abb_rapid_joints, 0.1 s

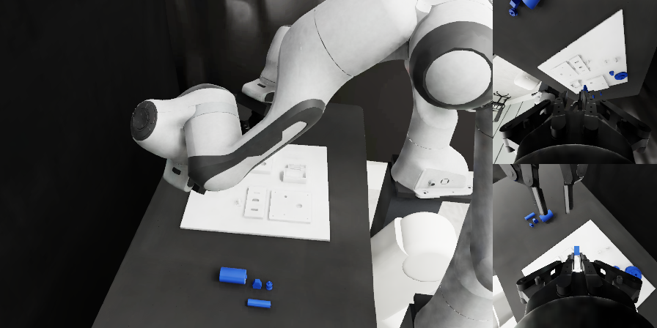R joints 32 -3 -11 -150 53 163 -127, 460 -77 163, 25 37 -90, 82 -58 -1, 11. L joints -15 15 5 -115 -41 105 -94, 484 23 213, -37 -56 -74, 85 -52 -3, 34. Camera 345 798 880, 11 -76 -64, -99 -15 0
T_ROB_R: MoveAbsJ [31.8,-3.3,-10.9,-150.4,52.9,162.6,-127.4], vmax, fine, tool0;
T_ROB_R: g_MoveTo 11.1;
T_ROB_L: MoveAbsJ [-14.7,15.2,5.1,-115.2,-41.1,105.3,-93.5], vmax, fine, tool0;
T_ROB_L: g_MoveTo 34.3;

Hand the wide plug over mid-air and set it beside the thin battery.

T_ROB_R: MoveAbsJ [32.1,-5.1,-10.4,-150.6,51.0,161.0,-127.3], vmax, fine, tool0;
T_ROB_R: g_MoveTo 0.5;
T_ROB_L: MoveAbsJ [-15.0,14.8,4.6,-116.6,-43.5,107.9,-92.6], vmax, fine, tool0;
T_ROB_L: g_MoveTo 34.5;
